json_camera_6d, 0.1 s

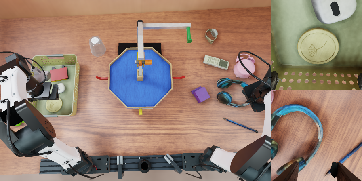R 471 36 787, 28 18 94, 37 88 -28, 44. L -386 33 842, 2 40 92, 100 -5 0, 93. Camera 895, -1 -32 -95
{"right": {"position": [0.471, 0.036, 0.787], "rotation": [0.884, -0.430, -0.182, 0.372, 0.884, -0.283], "gripper": 0.044}, "left": {"position": [-0.386, 0.033, 0.842], "rotation": [-0.046, -0.915, 0.400, 0.999, -0.050, -0.001], "gripper": 0.093}}

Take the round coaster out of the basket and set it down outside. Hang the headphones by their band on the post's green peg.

{"right": {"position": [0.478, 0.041, 0.799], "rotation": [0.894, -0.426, -0.139, 0.373, 0.879, -0.296], "gripper": 0.045}, "left": {"position": [-0.386, 0.033, 0.842], "rotation": [-0.045, -0.916, 0.400, 0.999, -0.050, -0.001], "gripper": 0.093}}
